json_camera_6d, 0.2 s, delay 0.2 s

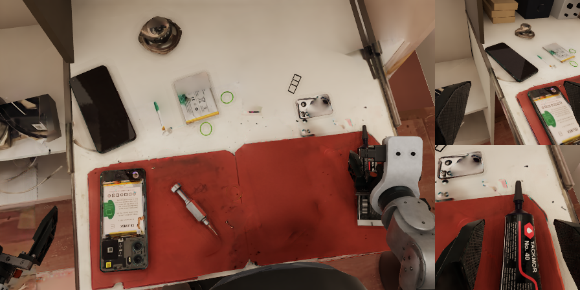R 248 17 673, 0 -55 83, 100 0 1, 57. L -258 81 550, 24 -80 55, 97 19 -15, 82. Camera 688, 0 -31 -95
{"right": {"position": [0.248, 0.017, 0.673], "rotation": [0.005, -0.832, -0.554, 1.000, 0.002, 0.006], "gripper": 0.057}, "left": {"position": [-0.258, 0.081, 0.550], "rotation": [-0.019, -0.571, -0.821, 0.970, 0.189, -0.154], "gripper": 0.082}}

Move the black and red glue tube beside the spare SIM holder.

{"right": {"position": [0.250, 0.020, 0.687], "rotation": [0.003, -0.829, -0.559, 1.000, 0.004, 0.000], "gripper": 0.058}, "left": {"position": [-0.258, 0.081, 0.550], "rotation": [-0.019, -0.571, -0.821, 0.970, 0.190, -0.154], "gripper": 0.082}}
